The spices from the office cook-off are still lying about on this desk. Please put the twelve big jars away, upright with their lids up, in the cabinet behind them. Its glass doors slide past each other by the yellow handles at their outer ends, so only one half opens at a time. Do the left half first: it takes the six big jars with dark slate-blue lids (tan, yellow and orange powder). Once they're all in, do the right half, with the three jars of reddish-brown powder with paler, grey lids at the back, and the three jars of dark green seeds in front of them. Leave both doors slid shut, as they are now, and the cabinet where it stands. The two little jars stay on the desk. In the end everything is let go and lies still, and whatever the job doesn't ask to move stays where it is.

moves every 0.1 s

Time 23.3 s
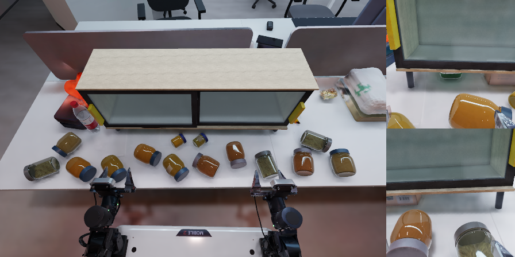C558 R571682317497507600600506502088 L423678320502499600600499498089

L495494506497499500500
L491488513495498501500
L486479521497498501500
L483477526498499501500
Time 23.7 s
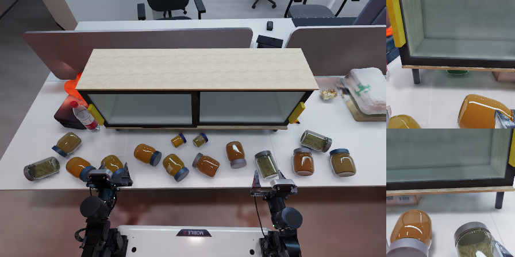C558 R571682317497507600600506502088 L418676326499509600600499501089

L482478528499500501500
L482481529
L480484529
L480485529503500501500
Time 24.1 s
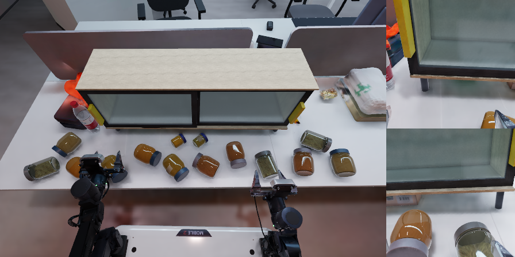C558 R571682317497507600600506502088 L410673337498513599600499502089

L480485530505501502460
L479487530505501502460
L479488529506501502462
L479488529507502502481
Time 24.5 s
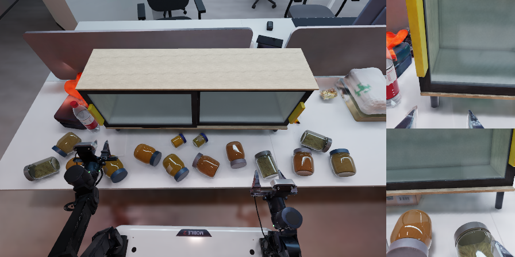C558 R571682317497507600600506502088 L402672347498511599600499502043

L480490527507502502493
L483490523506502502500
L487491518506501501500
L492492511504501501500
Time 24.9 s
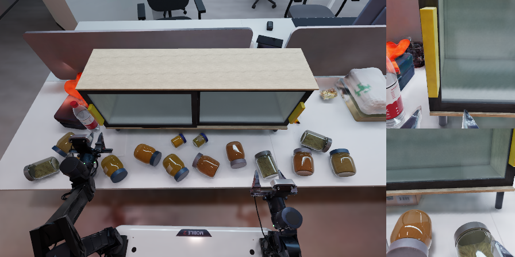C558 R571682317497507600600506502088 L395671357500506600600501500036

L493493509504501501500
L492494510504501501500
L492496509503500500500
L494494507
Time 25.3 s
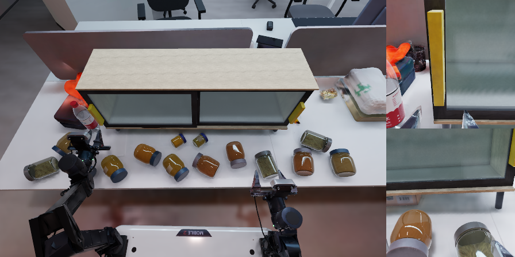C558 R571682317497507600600506502088 L393671360501503600600501499036

L495494506503500500500
L495495506503500500500
L494495507
L495495506503501501500
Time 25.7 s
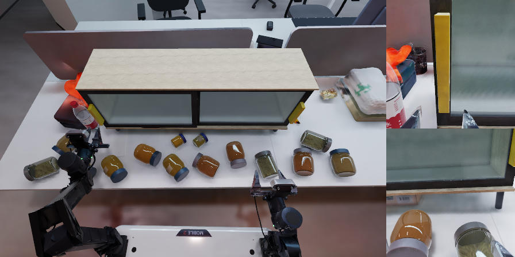C558 R571682317497507600600506502088 L391671362501502600600501499036

L497495503
L499495501
L499495501
L499495501
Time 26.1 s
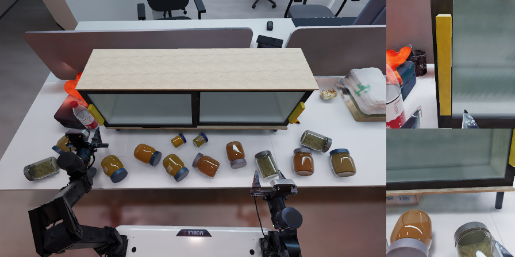C558 R571682317497507600600506502088 L391670363502501600600501498036

L499496500
L499497500
L500498500
hold
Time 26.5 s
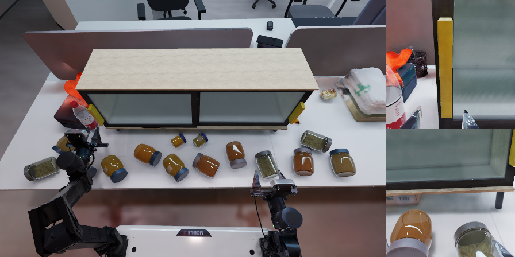C558 R571682317497507600600506502088 L390670363502500600600501498036

hold
L501497511
L502495522
L501499528
L499504528
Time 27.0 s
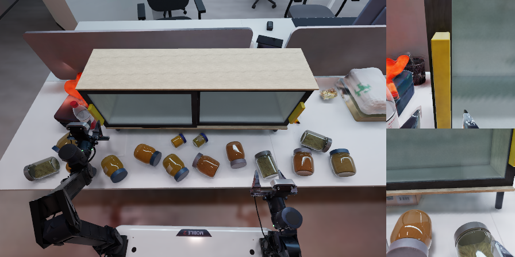C558 R571682317497507600600506502088 L391667371503498600600502497036

L499505522498498499492
L499503517499498499492
L503503510499499500487
L507503505499499500490
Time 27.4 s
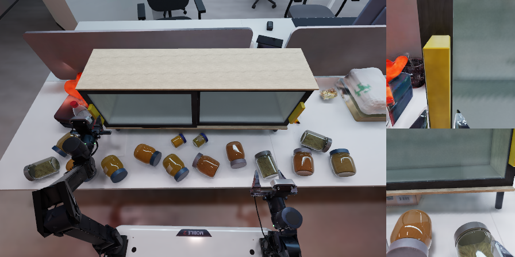C558 R571682317497507600600506502088 L391668377501499600600501499022

L518503502499500500495
L527503500
L540503499
L548503499499504500500
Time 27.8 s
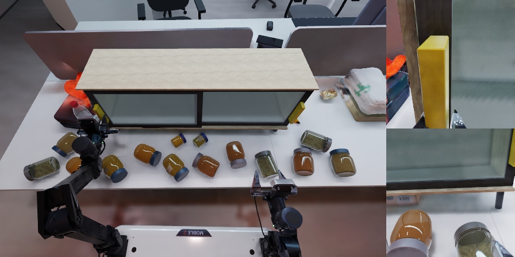C558 R571682317497507600600506502088 L399668377497499600600501503019

L548503499499504500500
L546503499499503500500
L546503499499503500500
L545502499499503500500
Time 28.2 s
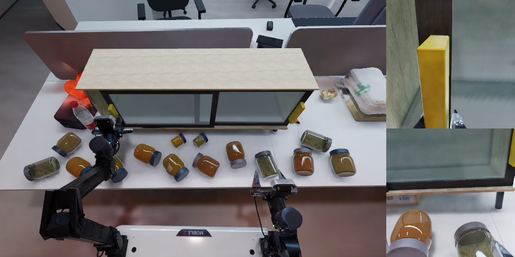C558 R571682317497507600600506502088 L415668377497499600600500503019

L546502498499504500500
L546502498499504500500
L546502498499503501500
L545502498499503501500
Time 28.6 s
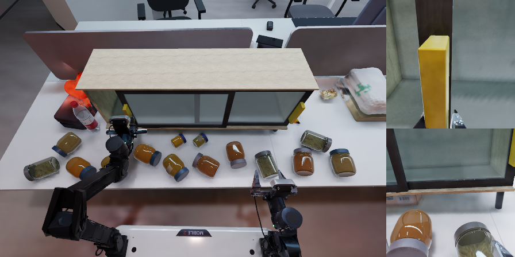C558 R571682317497507600600506502088 L430668377498499600600500502019

L545502499499503501500
L544502499
L545502499499503500500
L546502499499503500500
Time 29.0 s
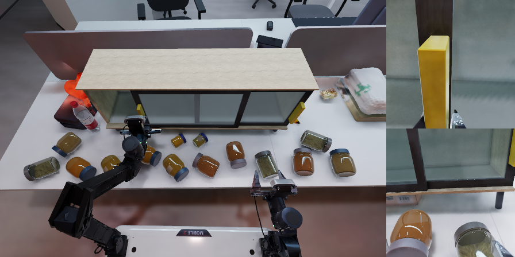C558 R571682317497507600600506502088 L444668377497499600600500503019

L545502499499503501500
L545502499499504501500
L545502499499503501500
L546502498499503501500
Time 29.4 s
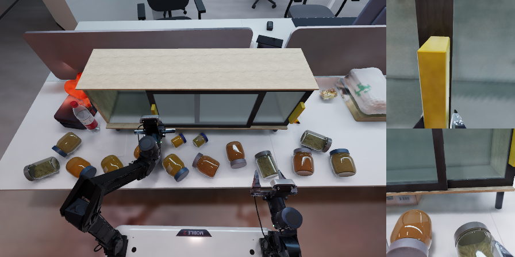C558 R571682317497507600600506502088 L457668377497499600600500503019

L546502498499504501500
L546502498499504501500
L545502498499503501500
L543502498499503501500
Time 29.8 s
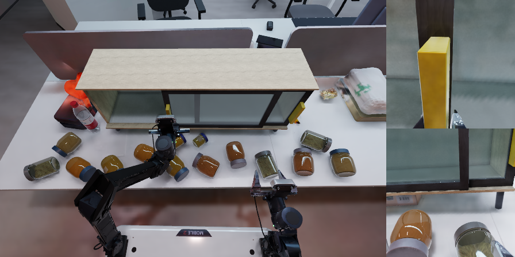C558 R571682317497507600600506502088 L474668377497499600600499503019

L538502498499504501500
L531502498499504502500
L526502498499503502500
L522502498
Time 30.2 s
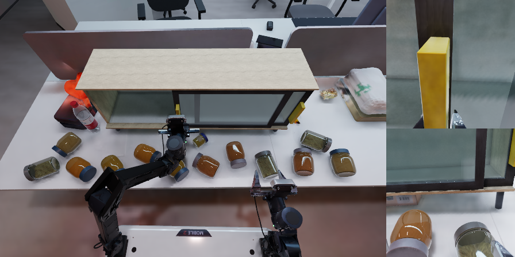C558 R571682317497507600600506502088 L483668377498500600600499502019

L516502498500503501500
L515502498500503501500
L515502498499503501500
L517502498499504501500
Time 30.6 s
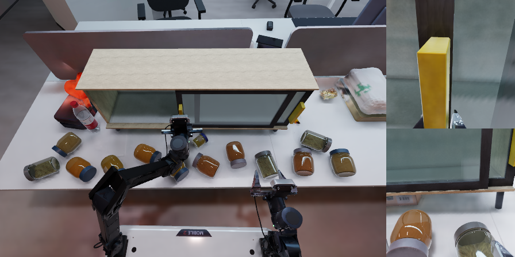C558 R571682317497507600600506502088 L486668377497499600600499503019

L517502498499504502500
L517502498499504502500
L517502498499503501500
L514502498500503501500
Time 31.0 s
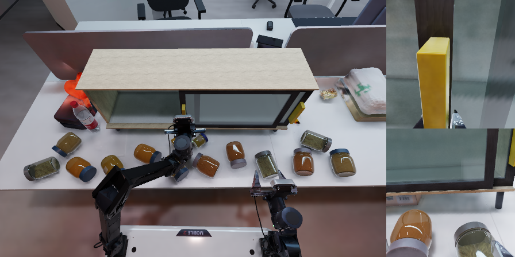C558 R571682317497507600600506502088 L489668377497500600600499503019

L511502498500504501500
L509502498499504501500
L508502498499504502500
L508502498499504502500
L508502498499504502500
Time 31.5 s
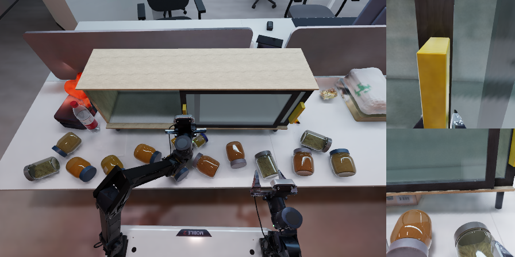C558 R571682317497507600600506502088 L490668377498499600600499502019

L508502498499503501500
L507502498
L504502498
L502501499
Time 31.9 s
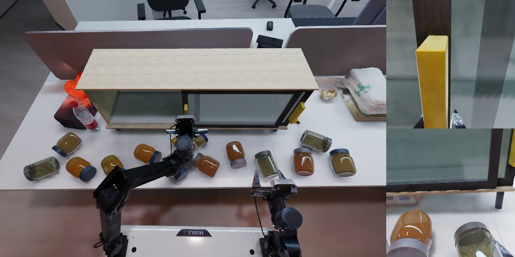C558 R571682317497507600600506502088 L491668377500500600600500500019

hold
hold
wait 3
L499501496
L498501492
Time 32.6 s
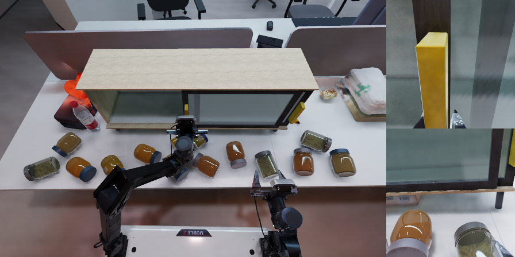C558 R571682317497507600600506502088 L492669376500500600600501500019

L495500483
L493497476
L492496470500503505540
L490498467498506511540
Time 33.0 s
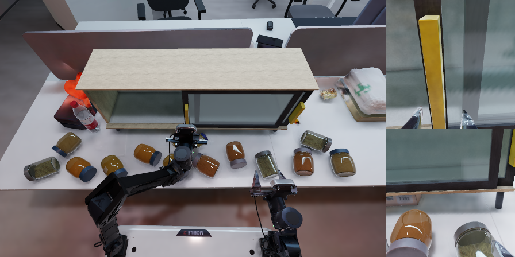C558 R571682317497507600600506502088 L492670365508503600599506492044

L487500476497506515540
L489503484496506517535
L490506490495507518522
L490506491495508519508
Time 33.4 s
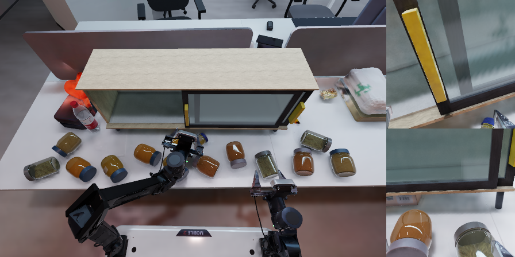C558 R571682317497507600600506502088 L492671357519511598595523479087

L489507493496508519500
L489507494496508519500
L489507494496508519500
L489507494496508519500
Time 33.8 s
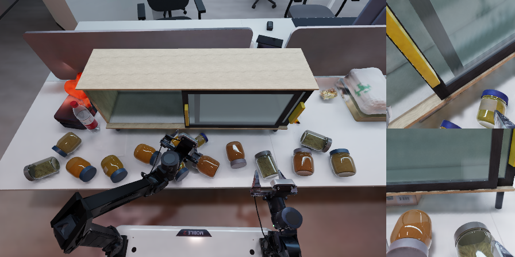C558 R571682317497507600600506502088 L491674353531523592582542462088

L488508494496508519500
L488508494496508519500
L488508494497508519500
L489506495497509519500
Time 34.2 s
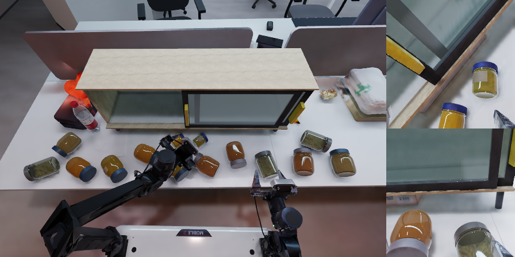C558 R571682317497507600600506502088 L489678348538539584560558445088

L489505496497509518500
L488505496497509518500
L488506495498509519500
L488505495498510519500
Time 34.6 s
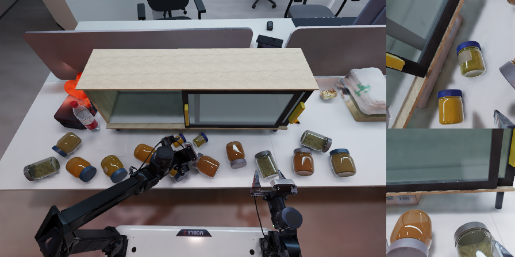C558 R571682317497507600600506502088 L488682344542552574536566434088

L487505495498510518500
L487506495498510518500
L487506495497510518500
L487506494497510519500
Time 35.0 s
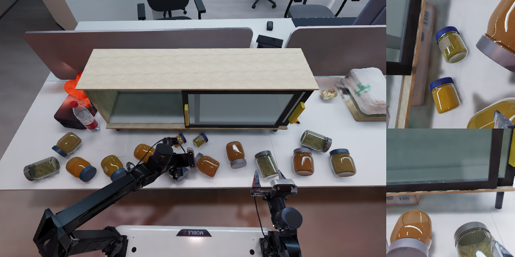C558 R571682317497507600600506502088 L486684340541565564509567426088

L487507494497511519500
L486509494497511519500
L486509495497511518500
L486509495497511519500
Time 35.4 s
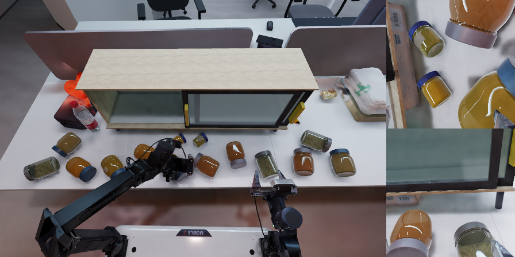C558 R571682317497507600600506502088 L483687336536577553482562423088

L486509495497512519500
L485509494497512519500
L485509493497512518500
L486509493497512518500
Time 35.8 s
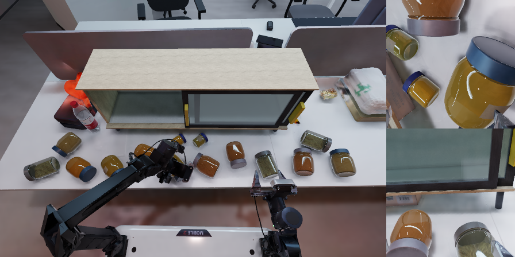C558 R571682317497507600600506502088 L481690332529585544459552425088

L486508495497512518500
L486507496498510516500
L487505498499507514500
L488504499499506512500
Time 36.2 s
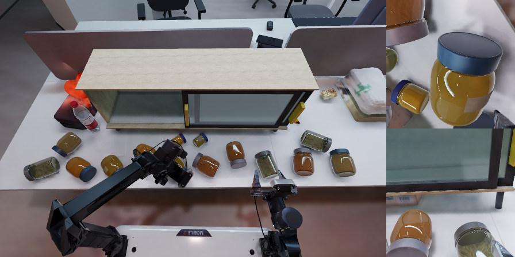C558 R571682317497507600600506502088 L479693328520592534439539431088

L488504500499506511500
L488504500499506512500
L489503500500505511500
L489502502501503508500
